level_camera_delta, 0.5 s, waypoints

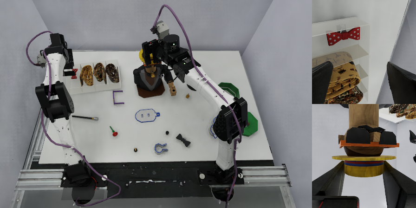R -7 667 660, -54 29 79, -83 0 -56, 70. L -439 852 728, -35 83 43, -15 -51 85, 85. Camera 962, 2 87 50, 100 -3 0

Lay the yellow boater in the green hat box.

R500478499499500499459 L500500500500500500501
